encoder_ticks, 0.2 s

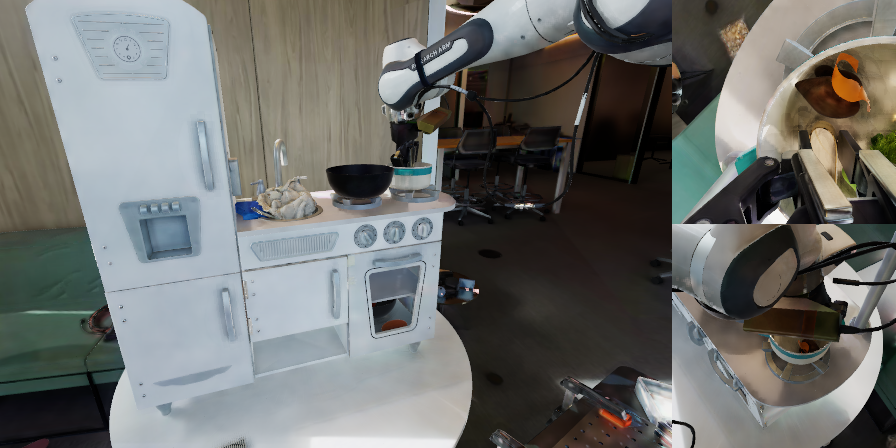R joints -12 23 11 -83 -19 113 -22, 711 -87 280, 12 -22 -97, -42 87 -25, 26. Camera -5 536 453, 83 -45 -31, -48 -87 -3
1911,2310,2175,1103,1836,3333,1795,26

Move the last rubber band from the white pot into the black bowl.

1906,2296,2177,1079,1838,3344,1804,27
